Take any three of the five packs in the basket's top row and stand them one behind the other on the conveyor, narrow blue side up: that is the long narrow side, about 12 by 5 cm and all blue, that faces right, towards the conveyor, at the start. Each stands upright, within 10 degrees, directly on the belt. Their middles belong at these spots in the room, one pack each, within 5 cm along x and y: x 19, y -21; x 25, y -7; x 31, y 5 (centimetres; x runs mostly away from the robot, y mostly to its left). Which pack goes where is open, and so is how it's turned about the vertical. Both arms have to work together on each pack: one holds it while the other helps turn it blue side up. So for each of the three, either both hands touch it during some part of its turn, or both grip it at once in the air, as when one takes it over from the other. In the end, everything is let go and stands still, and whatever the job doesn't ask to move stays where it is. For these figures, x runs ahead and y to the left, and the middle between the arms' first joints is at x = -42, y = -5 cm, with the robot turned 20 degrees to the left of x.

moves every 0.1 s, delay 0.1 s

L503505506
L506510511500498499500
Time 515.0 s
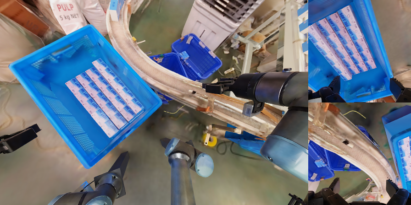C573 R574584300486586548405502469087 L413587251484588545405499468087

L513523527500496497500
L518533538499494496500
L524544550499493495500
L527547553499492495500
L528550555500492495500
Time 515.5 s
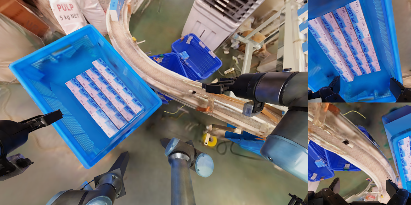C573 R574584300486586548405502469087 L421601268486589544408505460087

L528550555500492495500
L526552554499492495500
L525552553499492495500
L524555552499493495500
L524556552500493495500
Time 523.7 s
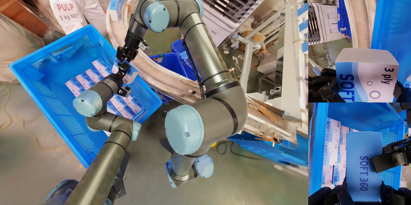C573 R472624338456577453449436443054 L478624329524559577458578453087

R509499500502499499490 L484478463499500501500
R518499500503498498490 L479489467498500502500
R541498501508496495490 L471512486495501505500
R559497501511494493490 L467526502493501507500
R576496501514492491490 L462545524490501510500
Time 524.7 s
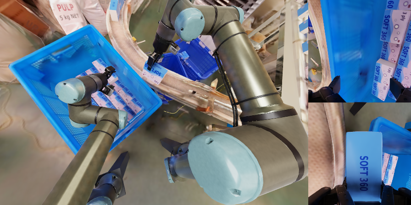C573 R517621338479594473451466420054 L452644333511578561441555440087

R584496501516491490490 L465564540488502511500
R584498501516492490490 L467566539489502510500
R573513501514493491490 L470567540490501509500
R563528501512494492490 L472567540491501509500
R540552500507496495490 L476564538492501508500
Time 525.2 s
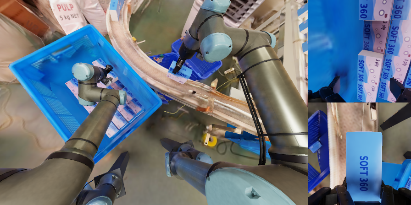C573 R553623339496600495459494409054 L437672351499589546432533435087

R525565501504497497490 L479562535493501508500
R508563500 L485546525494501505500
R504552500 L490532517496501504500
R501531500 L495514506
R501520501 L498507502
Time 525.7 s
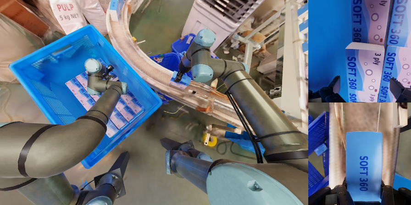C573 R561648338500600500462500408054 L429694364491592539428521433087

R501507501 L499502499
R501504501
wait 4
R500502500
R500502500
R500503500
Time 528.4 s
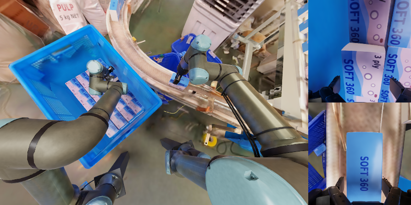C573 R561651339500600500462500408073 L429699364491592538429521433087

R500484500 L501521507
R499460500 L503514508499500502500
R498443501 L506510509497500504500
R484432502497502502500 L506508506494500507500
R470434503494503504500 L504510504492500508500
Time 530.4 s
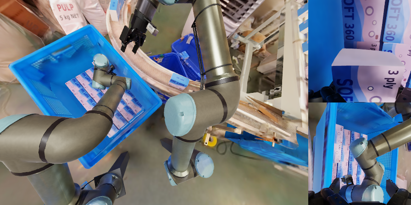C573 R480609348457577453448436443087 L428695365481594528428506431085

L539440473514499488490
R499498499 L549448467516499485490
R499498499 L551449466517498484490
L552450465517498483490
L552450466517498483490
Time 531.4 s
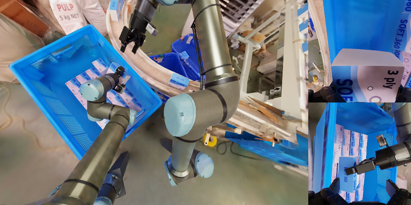C573 R480609347457577453448437443087 L467647338516573567447563444085

L534442486511499489490
L522457491508499493490
L515469494506500495490
L507486497503500498490
L504492499
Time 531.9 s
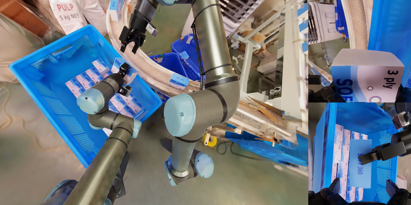C573 R480609347457577453448437443087 L479627332524560577457577453085

L501497500
L500497500
L501497500
L501497500
L501497500
hold
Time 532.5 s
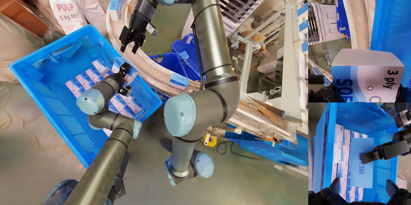C573 R480609347457577453448437443087 L479627332524560577457577453085

hold
hold
hold
R496507496500500501483
R492514491500500501483
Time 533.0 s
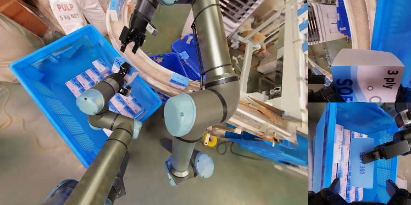C573 R480609347457577453448437443087 L479627332524559577457577453085

R485527483500500501485
R480534478
R481532479
R485524484
R493512492500499500460
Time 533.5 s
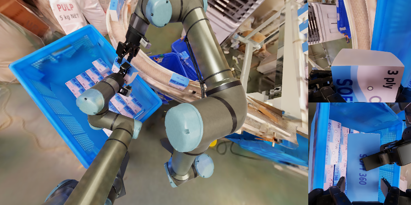C573 R473621340457577453449436443070 L479626332524559577457577453085

R497506496500499500460
R500500500500500500460
R500502500499500500460
R500502500499500500460
R500502500500500500460
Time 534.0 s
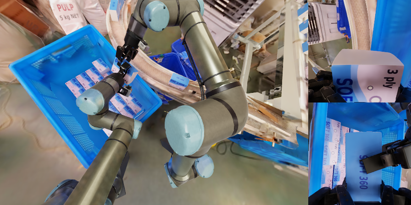C573 R472622338457577453449436442054 L479626332524559577457577453085

R500502500
R500502500
R500502499 L500501500500500500514
R500502499
R500502499 L498496494
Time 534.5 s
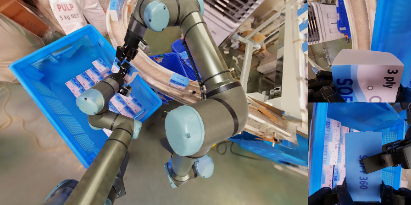C573 R472622338457577453449437442054 L479626332524559577457577453086

L496491488
L492481474
L490474466
R508501503502499499490 L484478464
R516500506504498497490 L480487468499500501500
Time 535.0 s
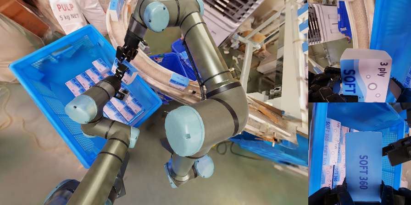C573 R472623338457577453449437442054 L477619323524559577457578454087

R539499513511495492490 L472505485496500503500
R557497518516493489490 L467515499494501505500
R574496522522491486490 L459531523492501507500
R578496524523490485490 L456540536491501509500
R580498525524490484490 L453547545490501510500
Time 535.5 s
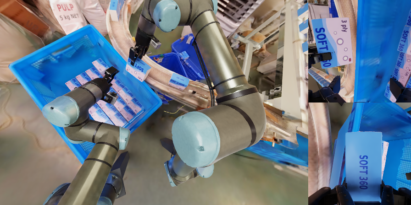C573 R493623345473591468447458426054 L463624322521566572452571449087

R581499525523490484490 L453548545489501510500
R571514522520491486490 L453548544489501510500
R561528519517492488490 L454547545489501510500
R538552512511495492490 L454549545490501510500
R523564507507497495490 L455550545490501509500
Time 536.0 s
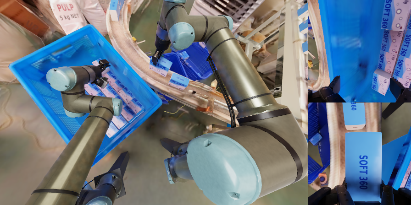C573 R527632355499600498455498411054 L440646345509580559440552439087

R508562503 L457552545490501509500
R504552501 L459552545491501508500
R502530501 L461555545491501508500
R501519500 L463556545492501508500
R501507501 L466557545492501507500
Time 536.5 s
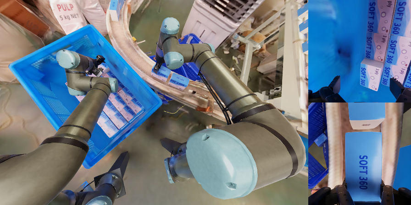C573 R528651356500600501456501410054 L424666364501587549434537435087

R501504500 L467558545493500507500
L470555542493500506500
L472552539493500506500
L480539527495501504500
L486527518497500503500
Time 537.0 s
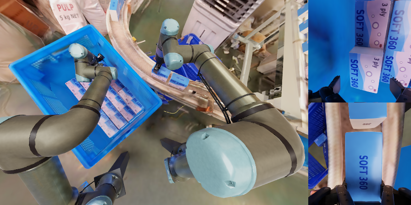C573 R528652356500600501456501410054 L411689383492591540430524433087

L493513506
L496507502
L498503498
L499503498
L499503498
L499502499
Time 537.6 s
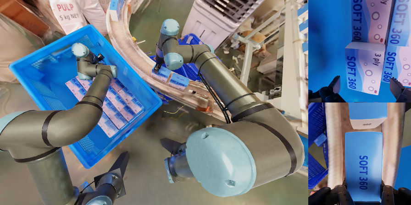C573 R529652356501600501456501410054 L409694386490592539429521432087

hold
hold
hold
hold
R500500500500500500520 L500505501500501500500
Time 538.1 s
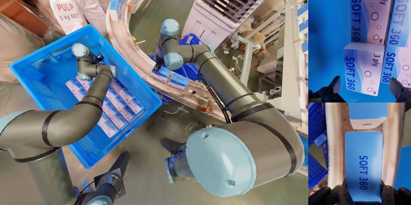C573 R529652356501600501456501410054 L408694386490592538430521432087

R500500500500500500520 L500511502
R500499500500500500520 L499520505500502500500
R500499501500500500513 L499525506500503499500
R500491501 L500526507
R500483501 L501523506
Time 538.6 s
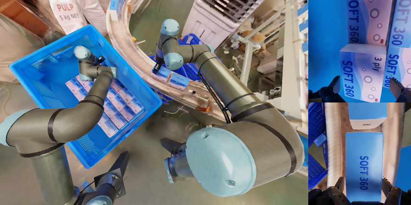C573 R529652356501600500456501410074 L408702388492592538428521434087

R499461500 L504516507499500502500
R498444500500501501500 L506511507497500504500
R486430499496503504500 L506509506494500507500
R474430496492504506500 L504510504492500509500
R452441493485507511514 L501513502493500508500
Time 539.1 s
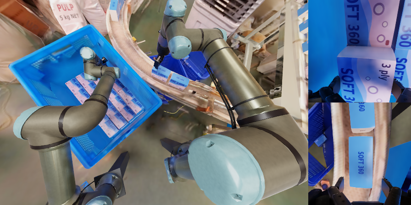C573 R526632355498600497454496411074 L409708390487593534427514433087

R438456489479509514514 L499516501495500506500
R426469487475512517512 L497514499497500503500
R424473487474512518500 L497509498
R427478487476512517500 L499504498499500500460
R432480489478511516500 L499502499500500500460
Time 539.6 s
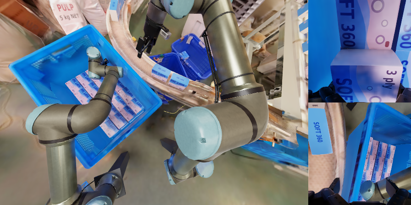C573 R498614350472590466447457427087 L408713390480594528426504433087

R451485492484507511500 L500502499500500500460
R466490495489505508500 L500501500500500500460
R486495497495502503500 L499492499500500500460
R493498498 L499483498500501500460
L496460496
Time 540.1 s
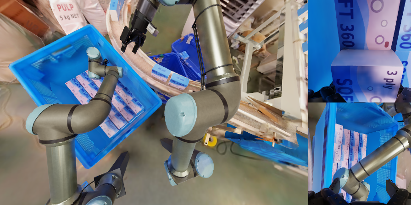C573 R480609348456577453448436444087 L408713390480594528426504433085

L495440496
L503428488502499498490
L514429480505499496490
L534440467509498491490
L548450461512499489490
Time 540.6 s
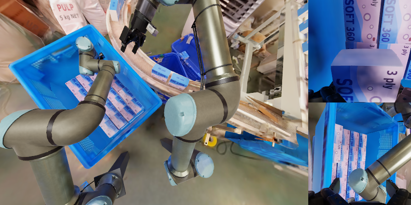C573 R480609347457577453448436444087 L410688384483594530427509433085

L557459454513498487490
L558459454513498487490
L558460454513498487490
L559460454513499487490
L559459454514499487490
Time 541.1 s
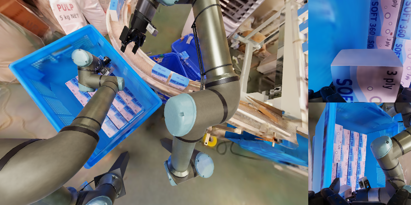C573 R480609347457577453448436444087 L434671364499588548433535435085

L558459454513498487490
L557455457513498487490
L556452459513498487490
L554446463513498487490
L552443465513498488490
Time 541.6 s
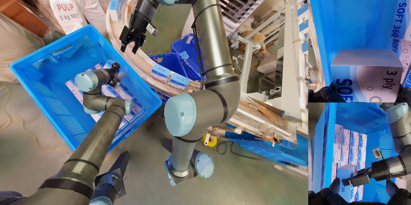C573 R480609347457577453448436444087 L459652345514575565445560442085

L546441471512499489490
L542443475511499490490
L530456483508499492490
L521469488505499495490
L508486495502500498490
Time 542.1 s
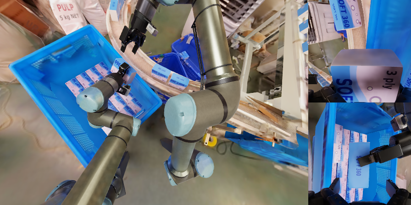C573 R480609347457577453448436444087 L478629333523561576456576452085

L504492497
L501498499
L501498500
L500498500
L500498500
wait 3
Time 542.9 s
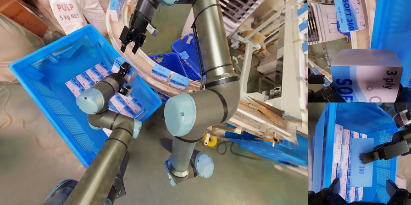C573 R480609347457577453448436444087 L479627333524560576457577453085

hold
hold
R496507496500500500483
R492514491500500500483
R485526482500500500485
R481531478500501500500
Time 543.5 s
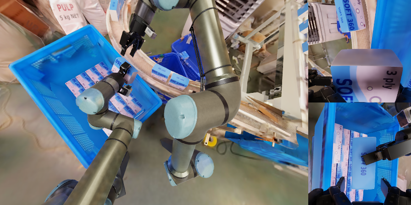C573 R478613346457577453448436444070 L479627333524560576457577453085

R482530479
R486522484
R493509491500500500460
R497503496500500500460
R500498499500500500460
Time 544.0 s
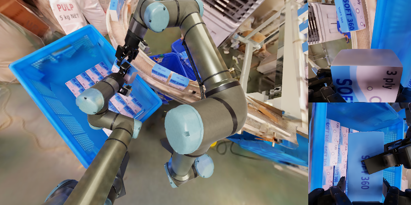C573 R472623339457577453447436444061 L479627333524560576457577453085

R500499500500500500460
R500499500500500500460
R500499500500500500460
hold
hold
L500500500500500500514
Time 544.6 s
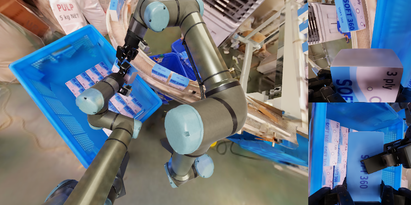C573 R472623339457577453447436444054 L479627333524560577457577453085

hold
L499496495
L497493491
L493483478
L491476469
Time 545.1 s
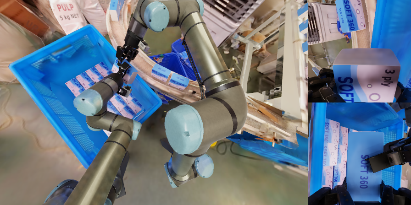C573 R472623339457577453447436444054 L478625330524560577457577453087

R506500507503500497490 L488469462
R511500514506499495490 L489470463
R525499534515497488490 L491477472
R536500549520496483490 L494485480
R547501563526496478490 L498494492
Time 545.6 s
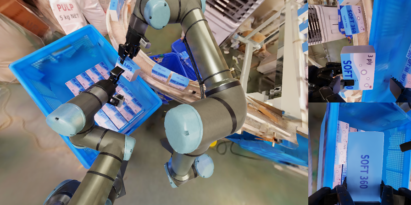C573 R478623346465585461443448437054 L474613316524560577457577453087

R549503566527496477490 L500498496
R545517561525495479490
R538530554522496482490
R524554533514497488490
R515567520508498493490
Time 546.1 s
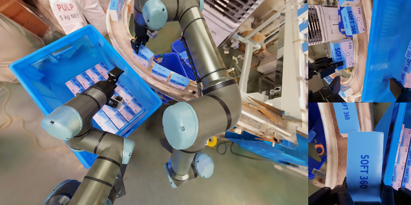C573 R497630373496600496438494422054 L473612315524560577457577453087

R505563505503499497490
R502553502
R501533500
R499520500
R500508500
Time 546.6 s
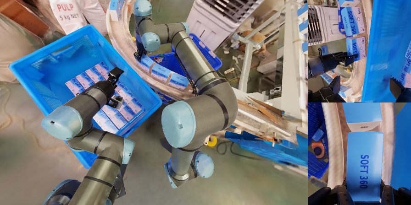C573 R500652376500600501439501421054 L473612314524560577457577453087

R500505499
R500503499
hold
hold
R500501500499500500520
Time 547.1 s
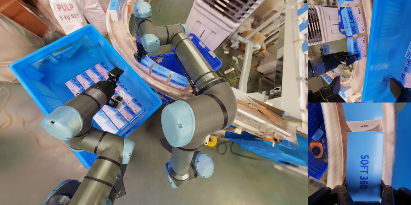C573 R500653376501600501439501421054 L473612314524560577457577453087

R500500500499500500520
R500500500500500500520
R500499500500500500513
R500493500
R500485500
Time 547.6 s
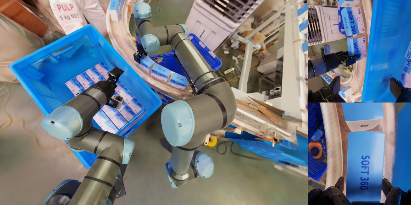C573 R500654376501600500439501421074 L473612314524560577457577453087

R500473501
R500460501
R500451501
R500451500
R500462500
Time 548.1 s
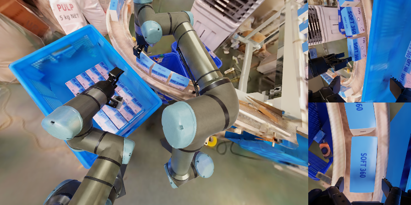C573 R499639376501600500439500421074 L473612315524560577457577453087

R500473500
R500488500
R500494500
hold
hold
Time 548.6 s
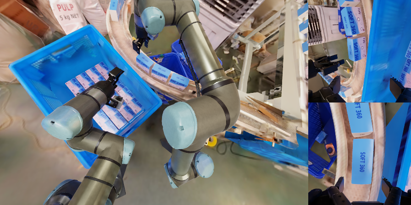C573 R499631376501600500439500421074 L473612314524560577457577453087

hold
hold
hold
hold
hold
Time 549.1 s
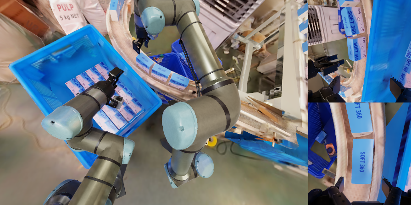C573 R499631376501600500439500421074 L473612314524560577457577453087

hold
hold
hold
hold
hold
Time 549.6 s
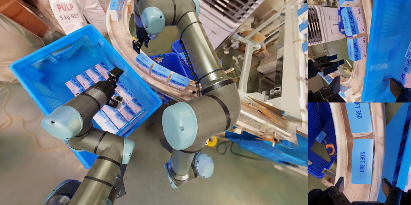C573 R499631376501600500439500421074 L473612314524560577457577453087

done
